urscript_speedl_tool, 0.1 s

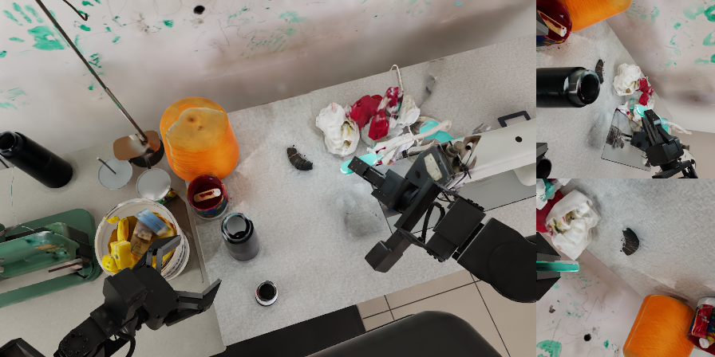R 175 655 263, -51 50 70, -68 -73 3, 9. L -113 620 82, 64 44 63, 70 0 -71, 92. Camera 822, 0 94 34, 100 0 0

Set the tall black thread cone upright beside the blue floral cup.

speedl(in_tool([-0.002, -0.005, -0.002, 0.00, 0.00, 0.00]), a=5) # right
rq_move(255) # right
speedl(in_tool([0.000, 0.000, 0.000, 0.00, 0.00, 0.00]), a=5) # left
rq_move(34) # left
